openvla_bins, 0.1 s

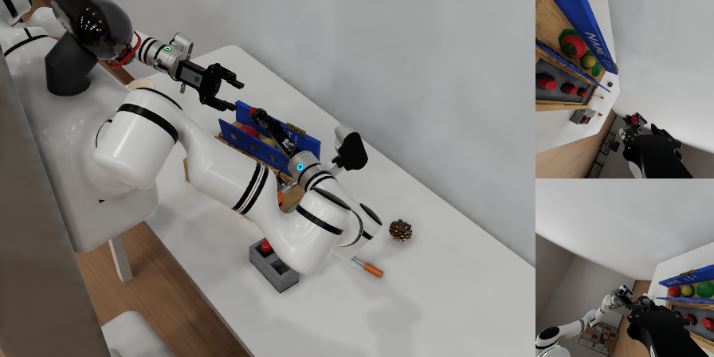R -2 -113 1206, -46 -61 65, 34 56 76, 16. L -72 -172 1240, 85 45 -26, 30 -83 -47, 44. Camera 1032, 0 -72 -70

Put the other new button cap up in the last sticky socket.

127 126 129 131 127 129 0 128 128 128 128 128 128 184
